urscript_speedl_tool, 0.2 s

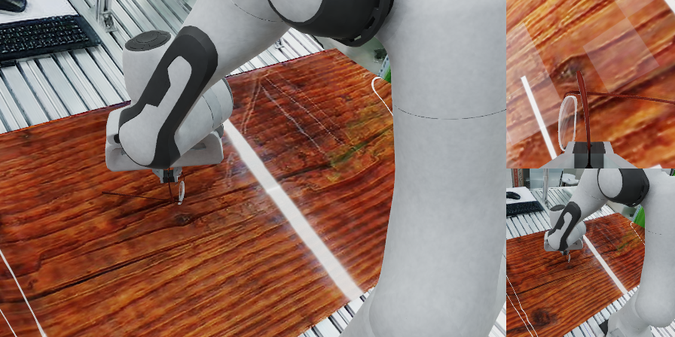R 26 746 708, 24 97 -1, -97 24 -11, 2. Camera 789, 17 69 71, 97 -24 0

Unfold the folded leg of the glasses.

speedl(in_tool([-0.009, 0.049, 0.002, -0.07, -0.03, 0.64]), a=5)
rq_move(255)
